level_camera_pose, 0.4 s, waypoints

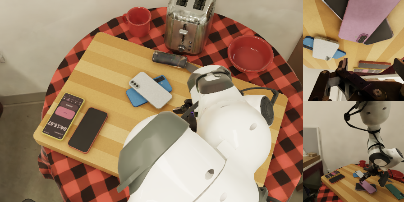R 54 1016 479, -61 75 24, -33 4 -94, 88. Camera 1146, 0 88 48, 100 0 0
R513754370439575524467504406088

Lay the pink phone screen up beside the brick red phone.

R532766364449578537441499419088
